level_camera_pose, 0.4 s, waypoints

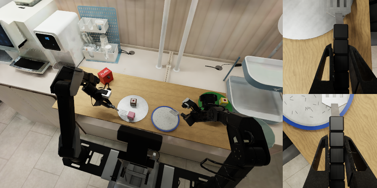R 251 753 375, -32 86 39, 76 -1 65, 16. L -198 787 472, 57 80 -19, -31 0 -95, 16. Camera 904, 0 82 58, 100 0 0
R563688344468586539576499565016 L450697368557580481469500405016

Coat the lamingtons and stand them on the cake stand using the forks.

R534695346459588524549500587000 L451697368557580481469500405000
